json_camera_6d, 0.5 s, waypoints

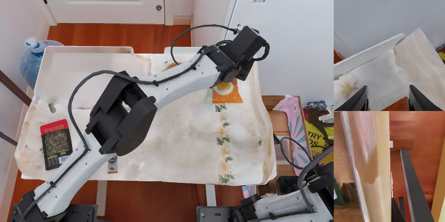R 332 254 760, -1 39 92, -1 92 -39, 4. L 205 -152 785, 35 -27 90, 88 42 -21, 40. Camera 707, 0 -42 -91
{"right": {"position": [0.332, 0.254, 0.760], "rotation": [1.000, 0.014, 0.007, -0.011, 0.922, -0.387], "gripper": 0.004}, "left": {"position": [0.205, -0.152, 0.785], "rotation": [0.322, -0.865, -0.386, 0.882, 0.422, -0.211], "gripper": 0.040}}

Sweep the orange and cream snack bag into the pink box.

{"right": {"position": [0.332, 0.254, 0.759], "rotation": [1.000, 0.017, 0.005, -0.013, 0.923, -0.385], "gripper": 0.000}, "left": {"position": [0.186, -0.144, 0.816], "rotation": [0.245, -0.901, -0.358, 0.942, 0.308, -0.131], "gripper": 0.040}}
